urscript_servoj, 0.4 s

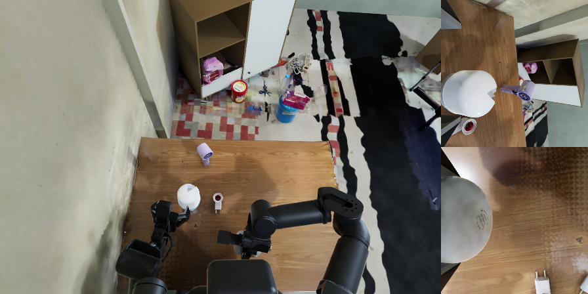R joints -82 -32 104 -126 -117 69 -52, 228 -66 100, 9 6 -99, 99 -14 8, 94. L joints 22 15 12 -160 30 78 10, 360 225 203, 82 -12 -57, -16 -99 -2, 107. Camera 74 48 1305, 44 0 -90, 2 -100 1
servoj([-1.4233, -0.5522, 1.8083, -2.2036, -2.0343, 1.1963, -0.9058]) # right
rq_move(31) # right
servoj([0.3768, 0.2548, 0.2027, -2.7940, 0.5210, 1.3563, 0.1680]) # left
rq_move(0) # left

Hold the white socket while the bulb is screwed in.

servoj([-1.3839, -0.8810, 1.6012, -2.4068, -1.4343, 1.1500, -0.2115]) # right
rq_move(129) # right
servoj([0.5627, 0.3197, 0.0280, -2.7989, 0.5011, 1.0832, 0.3601]) # left
